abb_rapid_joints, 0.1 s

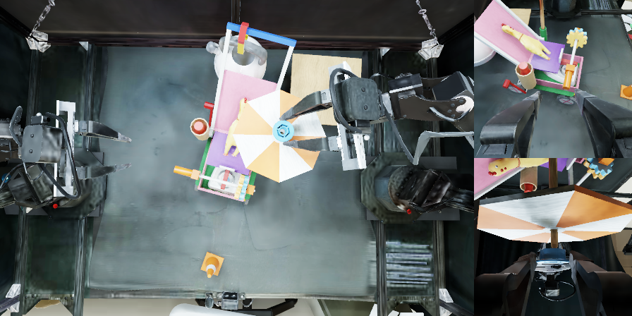R joints -33 -22 8 40 59 -45, 94 -85 397, -11 84 -53, -99 -13 0, 33. L joints 32 -49 36 -34 51 38, 60 199 334, 1 -87 -50, -100 -1 0, 36. Camera 11 3 855, 8 -1 -100, 1 -100 2
T_ROB_R: MoveAbsJ [-32.7,-22.4,8.2,39.6,58.7,-45.4], vmax, fine, tool0;
T_ROB_R: g_MoveTo 33.0;
T_ROB_L: MoveAbsJ [31.7,-48.8,36.0,-33.6,51.2,38.2], vmax, fine, tool0;
T_ROB_L: g_MoveTo 36.1;

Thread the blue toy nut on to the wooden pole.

T_ROB_R: MoveAbsJ [-32.8,-21.9,7.6,39.6,59.0,-45.5], vmax, fine, tool0;
T_ROB_R: g_MoveTo 7.4;
T_ROB_L: g_MoveTo 36.3;
